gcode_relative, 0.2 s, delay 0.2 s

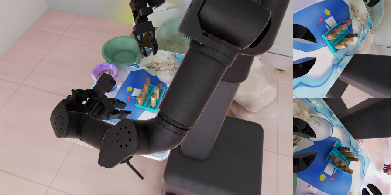R 275 -169 100, -46 57 -68, 78 62 0, 34. L 272 154 96, -48 -55 -68, -75 66 0, 34. Camera 23 671 892, 19 -59 -79, -95 -30 0

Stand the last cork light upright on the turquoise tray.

T1 G91 G1 X0.0 Y0.0 Z0.0 A0.0 B0.0 C0.0 S33.5
T2 G91 G1 X0.5 Y1.3 Z-0.2 A0.0 B0.0 C0.0 S33.5
